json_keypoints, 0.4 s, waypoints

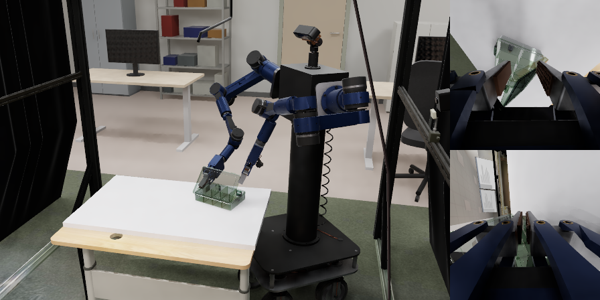R 455 -78 39, 72 61 -34, -22 -27 -94, 5. L 331 113 133, 35 -21 -92, 52 86 0, 40. Camera 980 1676 882, -32 -88 -34, -94 34 0
{"right": {"points": [368.4, -151.0, 80.0, 457.6, -75.1, 50.9, 452.1, -81.7, 27.5]}, "left": {"points": [289.3, 137.5, 242.4, 346.3, 138.6, 132.6, 315.2, 86.8, 132.5]}}

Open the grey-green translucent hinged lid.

{"right": {"points": [366.5, -150.6, 79.3, 454.6, -75.0, 47.4, 450.1, -80.3, 28.7]}, "left": {"points": [313.6, 154.9, 261.8, 370.7, 155.9, 152.1, 340.5, 104.7, 152.1]}}
